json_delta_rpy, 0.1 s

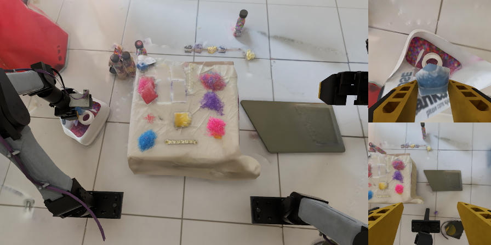R 270 -346 540, 45 3 -89, 2 -100 -3, 93. L 353 461 153, 2 -6 -100, -99 -16 -1, 46. Camera 47 6 962, 31 1 -95, 3 -100 0

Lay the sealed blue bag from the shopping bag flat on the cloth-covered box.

{"left": {"position": {"x": 1.4, "y": 1.8, "z": 12.0}, "grip": 0.02}}
